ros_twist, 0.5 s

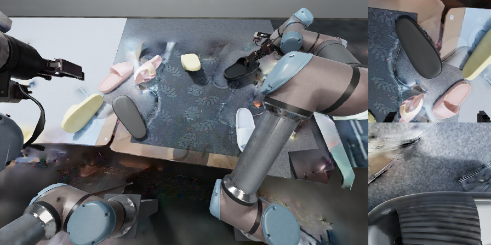R 807 -374 102, 15 38 -91, -53 81 25, 73. L 379 344 433, 47 1 -88, 1 100 2, 88. Camera 78 3 764, 44 1 -90, 2 -100 0

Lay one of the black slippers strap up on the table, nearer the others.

right_twist: {linear: {x: 0.002, y: 0.000, z: 0.001}, angular: {x: 0.00, y: 0.00, z: 0.00}}
right_gripper: {position: 0.033}
left_twist: {linear: {x: 0.000, y: 0.000, z: 0.000}, angular: {x: 0.00, y: 0.00, z: 0.00}}
left_gripper: {position: 0.088}
